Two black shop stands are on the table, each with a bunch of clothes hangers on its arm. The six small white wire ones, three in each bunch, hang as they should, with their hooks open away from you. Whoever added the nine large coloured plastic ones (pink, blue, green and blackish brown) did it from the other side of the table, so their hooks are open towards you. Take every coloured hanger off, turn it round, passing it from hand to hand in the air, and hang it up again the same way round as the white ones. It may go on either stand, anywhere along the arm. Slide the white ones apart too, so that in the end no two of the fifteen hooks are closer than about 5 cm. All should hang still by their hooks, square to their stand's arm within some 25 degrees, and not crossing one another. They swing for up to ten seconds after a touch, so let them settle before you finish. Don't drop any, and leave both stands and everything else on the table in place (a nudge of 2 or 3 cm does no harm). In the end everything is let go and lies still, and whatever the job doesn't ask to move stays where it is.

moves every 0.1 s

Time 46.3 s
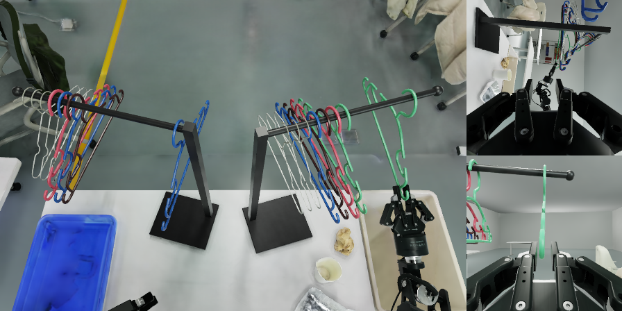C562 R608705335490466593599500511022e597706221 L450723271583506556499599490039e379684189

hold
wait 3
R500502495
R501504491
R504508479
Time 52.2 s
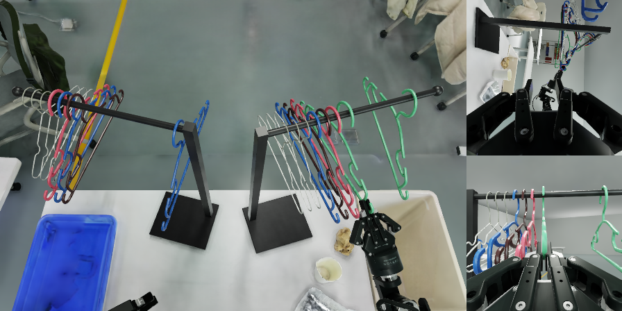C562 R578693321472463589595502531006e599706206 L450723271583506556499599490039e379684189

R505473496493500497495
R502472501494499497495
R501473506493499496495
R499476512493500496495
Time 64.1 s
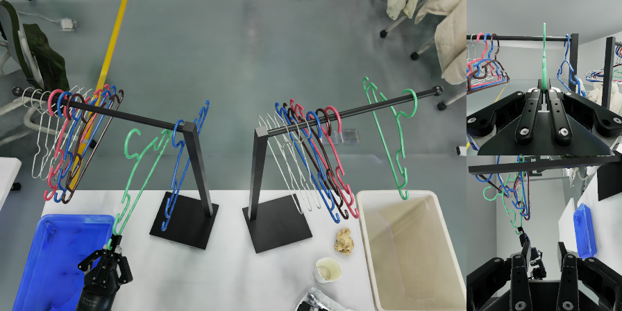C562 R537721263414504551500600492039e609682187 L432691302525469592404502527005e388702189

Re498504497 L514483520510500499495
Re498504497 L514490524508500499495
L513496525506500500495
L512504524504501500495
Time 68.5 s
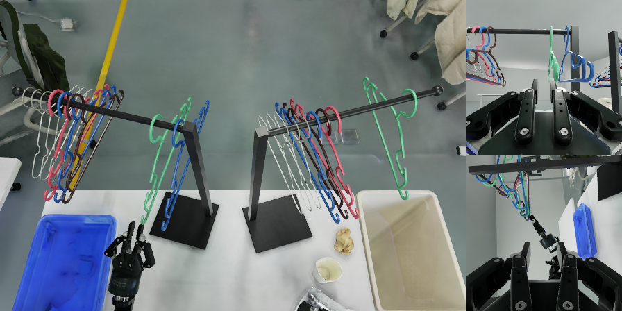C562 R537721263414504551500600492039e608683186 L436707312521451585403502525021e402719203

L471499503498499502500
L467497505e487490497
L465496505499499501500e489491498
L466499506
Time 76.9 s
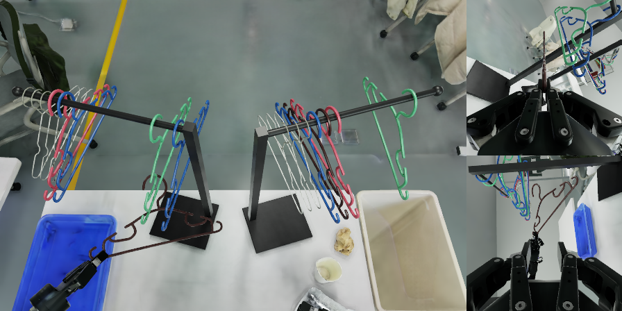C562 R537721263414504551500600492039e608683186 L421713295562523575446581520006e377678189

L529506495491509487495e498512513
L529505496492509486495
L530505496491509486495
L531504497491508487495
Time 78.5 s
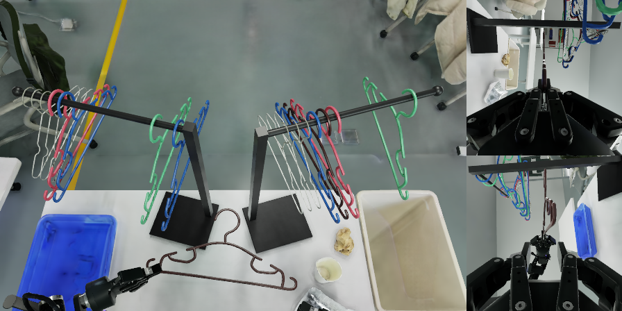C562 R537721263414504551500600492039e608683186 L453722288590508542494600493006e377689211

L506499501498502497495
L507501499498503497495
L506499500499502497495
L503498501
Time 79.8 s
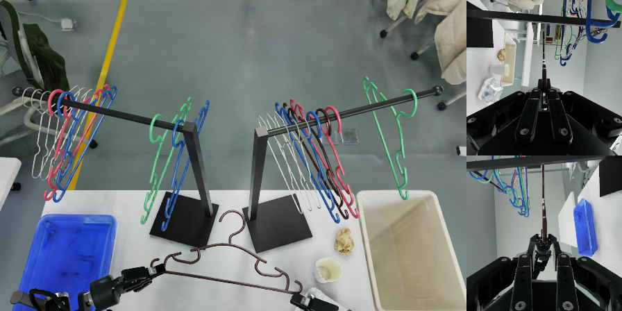C562 R533722269411504545500600490026e608689192 L455722288592506539498600491006e377690214

R494499509e503502516
R495499508500498500500e504498516
R496499506
R497500506501498500500
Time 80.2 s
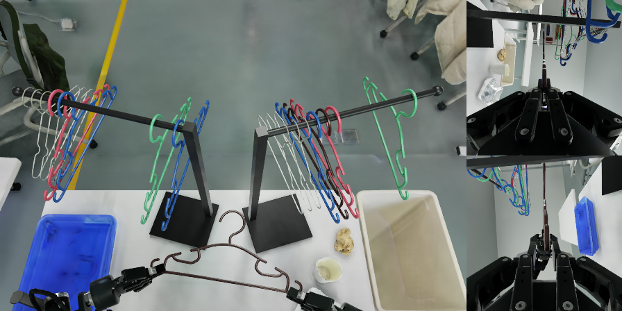C562 R531722271410504543500600491025e609689196 L455722288592506539498600491006e377690214

R497500505
R496500506500499500500e502499511
R497500505e503496511
R499499503501499500475
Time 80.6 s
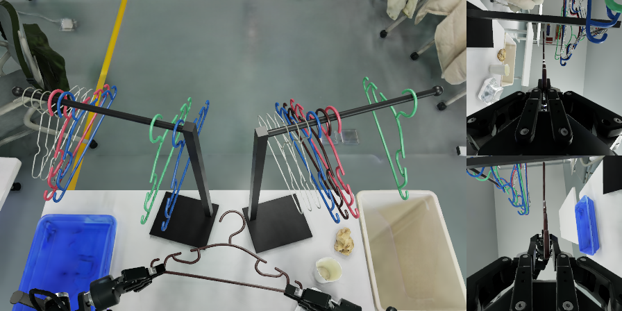C562 R530722273409503541500600491020e609690199 L455722288592506539498600491006e377690214

R500499501500499500475
R500500500500500500487
R500500500500500500495
R500500500500500500495
R500500500500500500495
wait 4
L500500500500500500535
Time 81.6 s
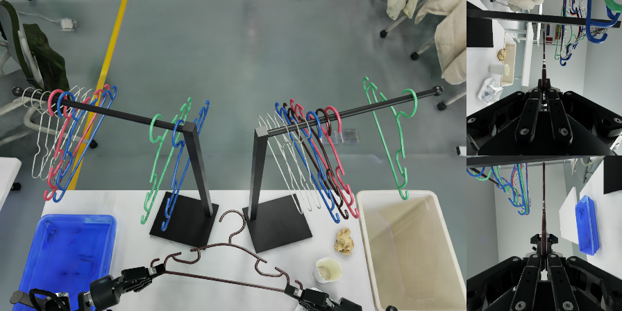C562 R530722273409503541500600491006e609690200 L455722288592506539498600491009e377690214

L500500500500500500535
L500500500500500500527
L500500500500500500508
hold
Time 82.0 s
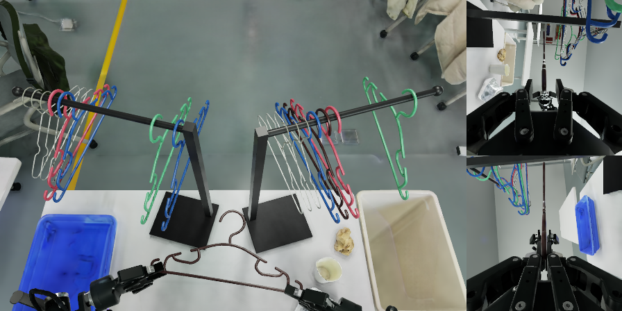C562 R530722273409503541500600491006e609690200 L455722288592506539498600491039e377689213

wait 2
L498500494500498500500
L496500488500496500500
R504500501501501498495 L493502479499494501500
R508500502502502497495 L492503474499492501500
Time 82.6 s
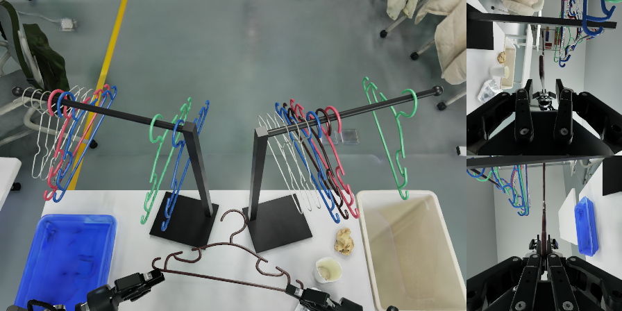C562 R531722274409504542501600492006e610688199 L454722283589505545498600492039e376686208

R516499503505504493495 L491504470499491501500
R522499505507506490495e508475496 L491505469498491500500
R529500505507507487495e509469495 L493505474498493500500
R533501505508507485495 L494504480498495501500
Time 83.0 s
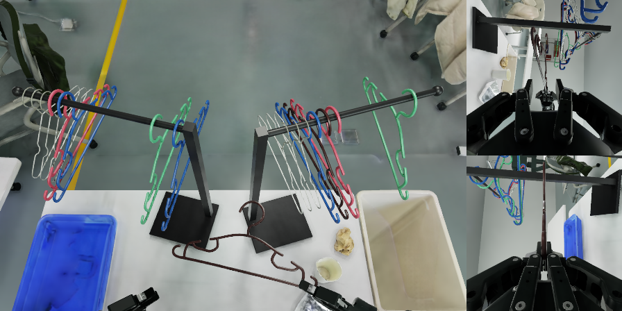C562 R540721277415512551515599502006e612679198 L451723273583506555499600491039e375679199

R535500505508507484495 L496502490e504501481
R535500504508507484495 L499502495e505508483
R535500504508507484495e501473491 L501503497
R535501504507507484495e499477490
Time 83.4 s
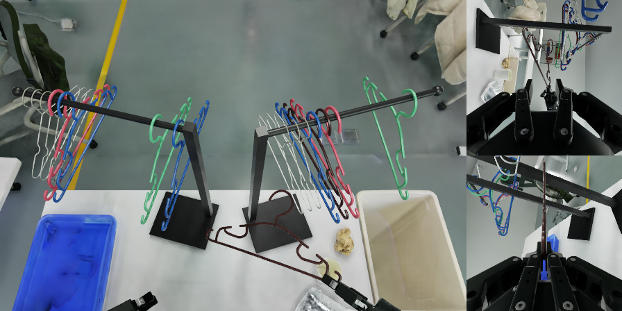C562 R555719280425522563537592512006e613667195 L450723271583507556498599490039e376680194

R537501504506508484495
R536501503506507484495 Le504508491
R521503500502503490495e497497488 Le505509489
R521503500502503490495e496509478 L500501498
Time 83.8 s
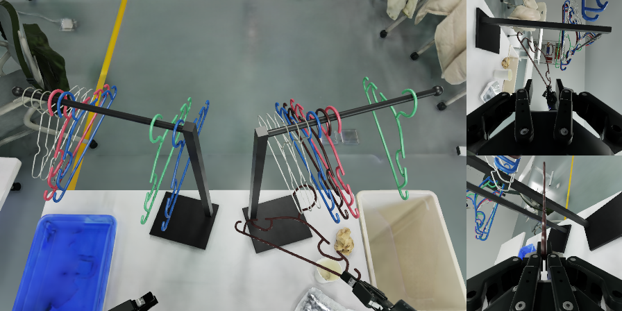C562 R566719282435530569555582516006e613660192 L450723271583507556499599490039e377681192

R532494508507506488495
R524497505505505491495
R522497505505505490495e495509483 Le504507492
R525492508508505486495e494512481 Le505508492
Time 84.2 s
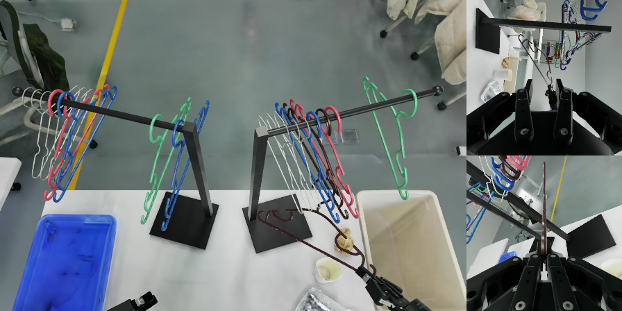C562 R577717285445534576569570520006e611663186 L450723271583507556498599490039e377682191

R525485513511506486495
R520484514511505486495
R515483514512504486495
R513483513513503487495e497511493
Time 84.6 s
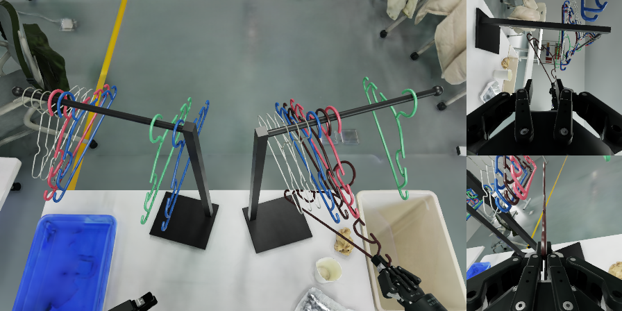C562 R585711291456531585583550525006e610665182 L450723271583507556499599490039e378683190

R512483512513504487495e497513493
R512480513514505487495
R511480512514504488495 Le503505496
R511480512514504488495 Le503505496
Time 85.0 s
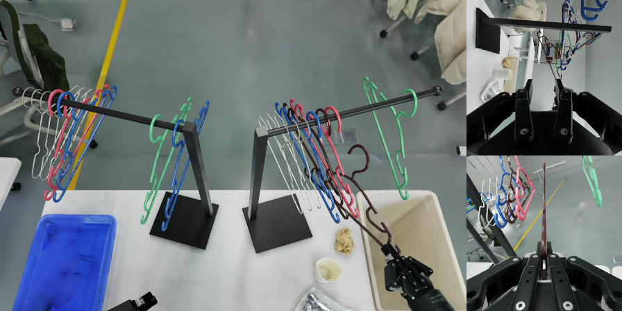C562 R590703296466521592592528528006e609669181 L450723271583507556498599490039e378684190

R512481513514505488495
R512480513515505489495
R512478514516505490495
R514477515516505491495
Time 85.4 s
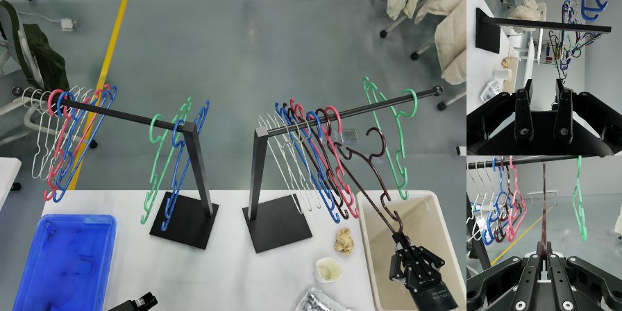C562 R594695301475505597597507525006e609673183 L450723271583507556499599490039e378684189

R512477516515504495495
R511477517514503498495e501521513
R507481522512503500495e502523518
R505484526511503501495
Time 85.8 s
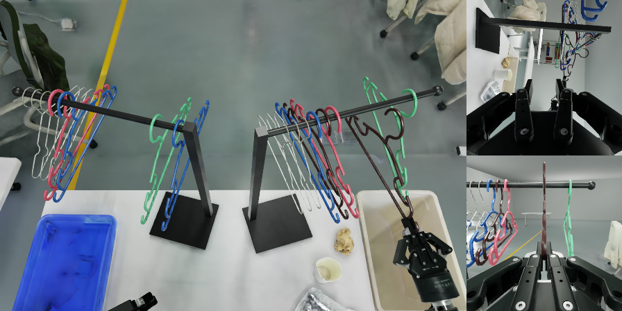C562 R598688309479489597598500521006e610680189 L450723271583507556499599490039e378684189

R502491528508502501495
R501496529506501502495
R500504527505501502495
R500508525505501502495
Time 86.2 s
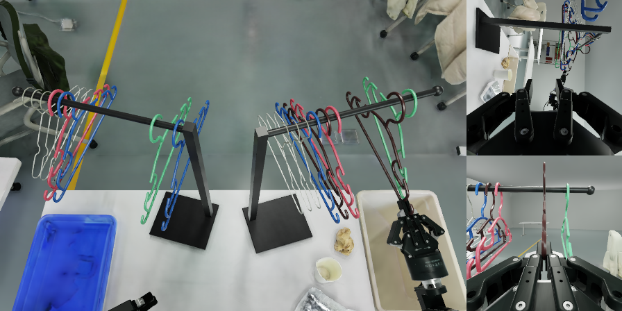C562 R598689320481482596598500520006e609688199 L450723271583507556499599490039e378684189

R500513521505501502495
R500515518505501502495
R501510511502501502495
R501509508503500502495
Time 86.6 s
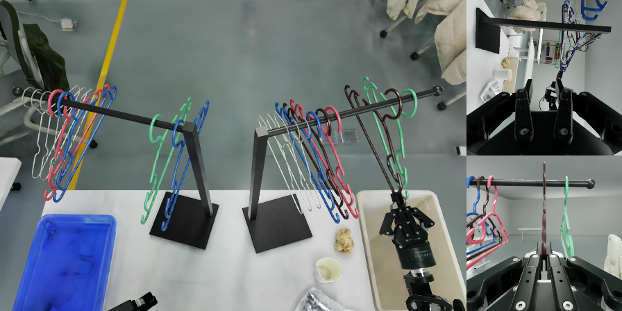C562 R598694326482476595598500519006e606697206 L450723271583507556499599490039e378684189

R501512508504500501495
R500515508503501502495
R500508506
R500507504502500501495
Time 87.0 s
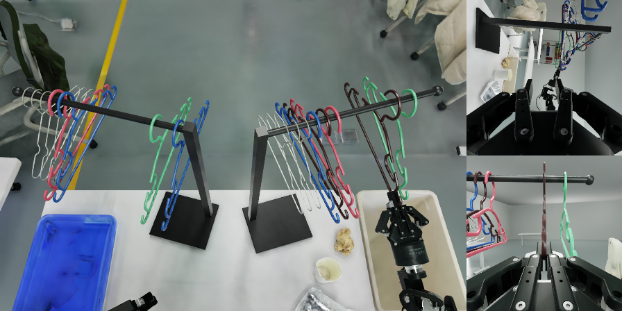C562 R598698328482472594598501519006e603701210 L450723271583507556499599490039e378684189

R500506503
R500507504501500500495
R500506503502500500495
R501506503
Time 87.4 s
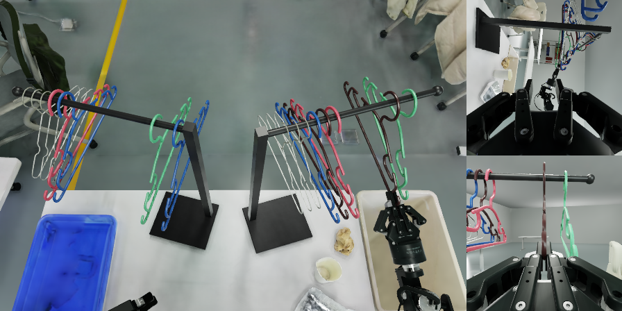C562 R598700329482470594598500519006e601703212 L450723271583507556499599490039e378684189

R500506503501500501495
R500505503502500501495
R500504502
R500502501
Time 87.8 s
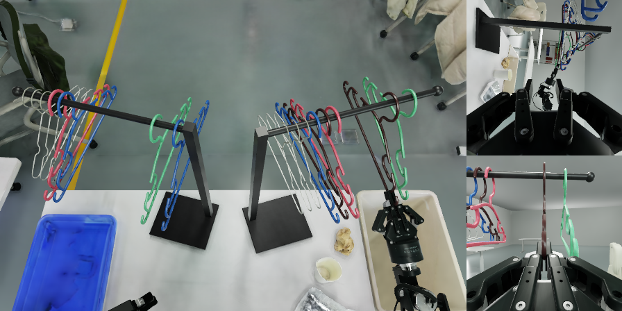C562 R598702330482468593598501519006e599705214 L450723271583507556499599490039e378684189

hold
hold
R501506504501499500495
R501511508503498501495
R501511507
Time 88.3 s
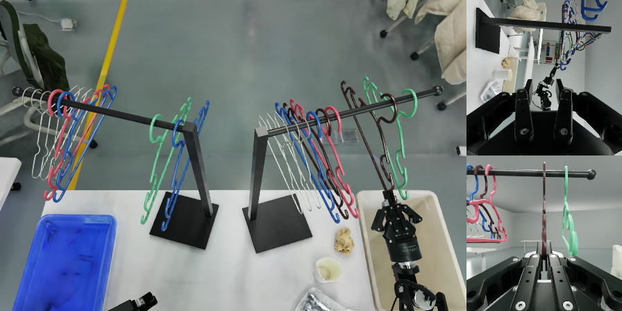C562 R598705332480466592598500521006e598707217 L450723271583507556499599490039e378684189

R500508503
R500504500500501500517
R500502500500501500517
R500501500500500500514
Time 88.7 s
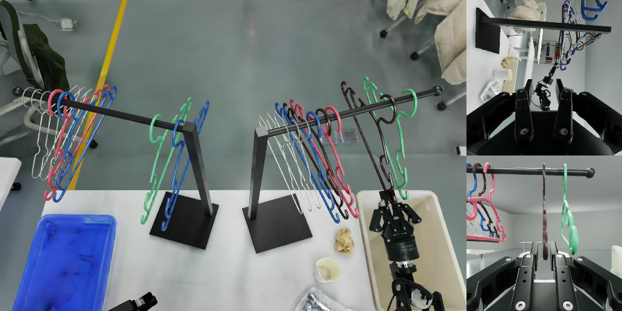C562 R598706332481466592598500521020e596708219 L450723271583507556499599490039e378684189

hold
hold
hold
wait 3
R501502496
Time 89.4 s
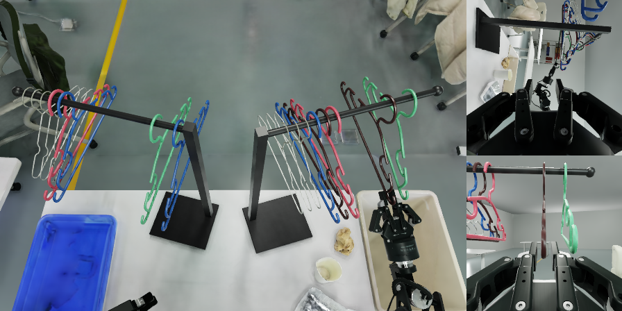C562 R598706332481466592598501521022e596708218 L450723271583507556499599490039e378684189

R501503491
R505507480
R509511472
R494508473500499500500
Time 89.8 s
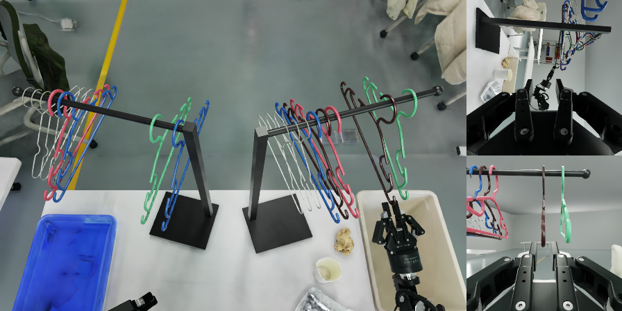C562 R600709324481465592598501521022e597708212 L450723271583507556499599490039e378684189

R477500477501498500500e505497477
R474497482502497500500e503498482
R473497483503496500500
R472495485503496500500
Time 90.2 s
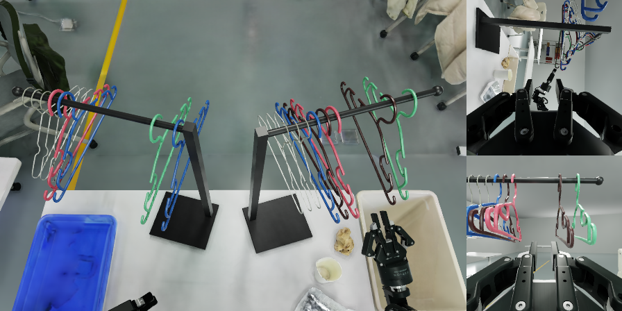C562 R589707317478462590597500524022e598708205 L450723271583507556499599490039e378684189

R472495486503496501500
R480496489502497501500
R483497492502497500500
R485497493502498500500e491509493
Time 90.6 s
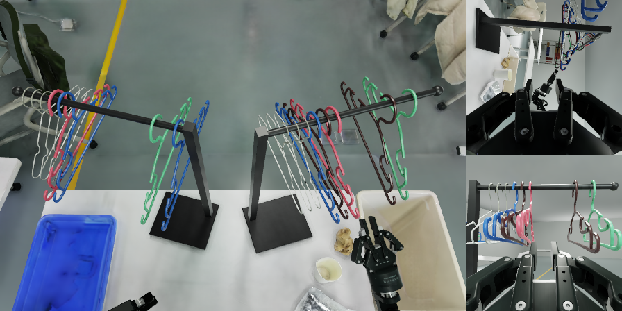C562 R581706313474459587596500529022e597709202 L450723271583507556499599490039e378684189

R487497494502498501500e489510493
R491498494
R492498496501499500500
R494498497
